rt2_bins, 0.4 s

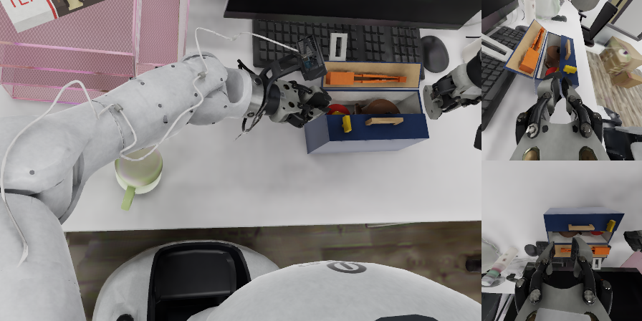R 389 -341 216, -14 -1 -99, -5 100 0, 30. L 404 -153 143, -2 -97 -25, -95 -7 31, 0. Camera 151 189 851, 20 -24 -95, -4 -97 24

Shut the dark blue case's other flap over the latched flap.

0 128 128 128 128 128 128 190 161 138 108 133 105 155 255
